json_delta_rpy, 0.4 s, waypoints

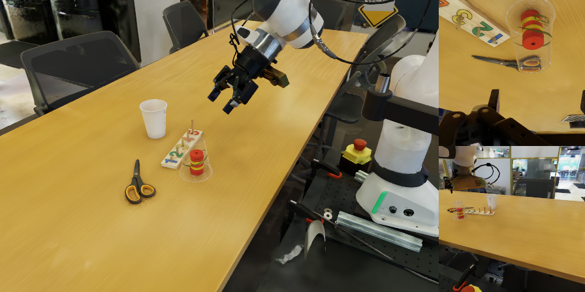R 452 137 189, 35 61 -71, -86 52 1, 84. Camera 29 830 587, 43 -72 -54, -86 -52 0

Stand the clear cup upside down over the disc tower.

{"arm": {"position": {"x": -8.5, "y": 2.2, "z": -3.3}, "rotation": {"roll": 1.3, "pitch": 1.2, "yaw": 1.1}, "grip": 0.95}}
